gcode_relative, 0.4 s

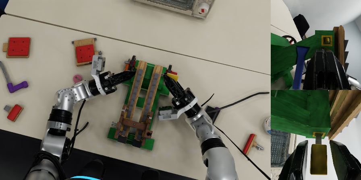R 381 -76 118, 57 76 29, -49 4 87, 29. L 373 21 107, 49 -84 24, -42 2 91, 0. Camera 143 -40 808, 25 6 -97, 23 -97 0

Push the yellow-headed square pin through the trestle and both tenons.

T1 G91 G1 X-1.0 Y-12.7 Z0.2 A0.0 B0.0 C0.0 S29.8
T2 G91 G1 X-0.6 Y-1.6 Z-0.5 A0.0 B0.2 C0.3 S0.0
